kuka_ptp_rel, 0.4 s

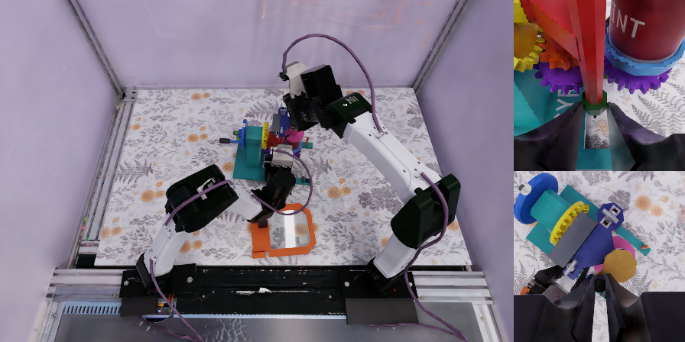R joints 30 96 96 -45 0 -2, 385 -71 268, 64 38 -67, 54 -84 3, 12. L joints -63 125 59 48 -52 -12, 377 -38 70, 98 -8 -16, -9 -100 -2, 22. Camera -194 15 965, 51 2 -86, 1 -100 -1

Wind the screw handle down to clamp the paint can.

R: PTP_REL {A1 -0.22, A2 4.02, A3 4.58, A4 -0.55, A5 -0.17, A6 -0.19}
R: GRIP(6.7)
L: PTP_REL {A1 0.01, A2 0.00, A3 0.00, A4 -0.04, A5 0.05, A6 0.00}
L: GRIP(0.0)
